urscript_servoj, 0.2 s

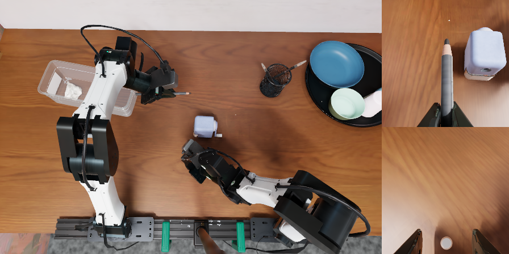R joints 54 95 26 28 0 0, 224 45 33, 46 60 -66, 79 -61 0, 36. L joints -4 118 96 -65 49 82, 397 100 156, 1 -75 -67, -100 -2 2, 8. Camera 32 43 895, 33 0 -94, 1 -100 1
servoj([0.9465, 1.6524, 0.4458, 0.4951, 0.0006, 0.0008]) # right
rq_move(156) # right
servoj([-0.0686, 2.0578, 1.6837, -1.1405, 0.8571, 1.4349]) # left
rq_move(234) # left

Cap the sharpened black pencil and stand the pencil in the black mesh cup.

servoj([0.9484, 1.7060, 0.4974, 0.5070, 0.0024, 0.0027]) # right
rq_move(157) # right
rq_move(255) # left
